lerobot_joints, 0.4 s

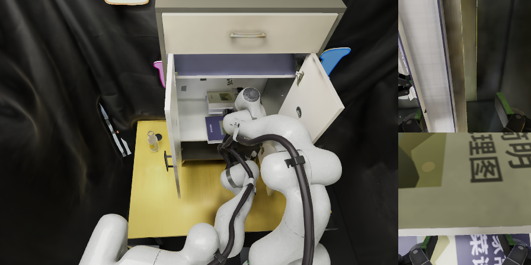R joints 2 24 7 -111 -10 156 14, 708 -203 390, 37 3 -93, 7 -100 0, 91. L joints 79 -83 -115 -94 52 151 -49, 608 -171 318, 98 17 -6, -6 0 -100, 91. Camera -88 11 1443, 54 -1 -84, 2 -100 3
{"right_j1.pos": 1.8, "right_j2.pos": 23.8, "right_j3.pos": 7.0, "right_j4.pos": -110.6, "right_j5.pos": -10.1, "right_j6.pos": 156.1, "right_j7.pos": 13.8, "right_grip.pos": 100, "left_j1.pos": 78.8, "left_j2.pos": -82.9, "left_j3.pos": -115.3, "left_j4.pos": -94.5, "left_j5.pos": 52.5, "left_j6.pos": 150.7, "left_j7.pos": -49.3, "left_grip.pos": 100}

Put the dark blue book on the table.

{"right_j1.pos": 2.0, "right_j2.pos": 24.9, "right_j3.pos": 6.5, "right_j4.pos": -107.0, "right_j5.pos": -10.3, "right_j6.pos": 156.2, "right_j7.pos": 14.3, "right_grip.pos": 100, "left_j1.pos": 76.6, "left_j2.pos": -81.5, "left_j3.pos": -117.8, "left_j4.pos": -97.5, "left_j5.pos": 53.6, "left_j6.pos": 151.6, "left_j7.pos": -51.7, "left_grip.pos": 100}
